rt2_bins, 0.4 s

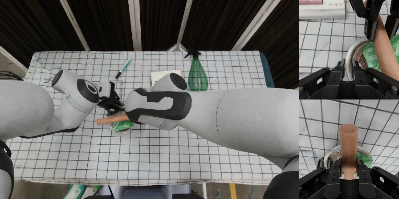R 444 34 92, -8 51 -86, -99 -15 0, 26. L 499 95 56, -3 -55 -84, -100 0 4, 12. Camera 218 -32 838, 38 -2 -93, -2 -100 1

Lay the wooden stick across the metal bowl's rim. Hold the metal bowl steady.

0 128 128 128 128 128 128 255 128 128 128 128 128 128 255
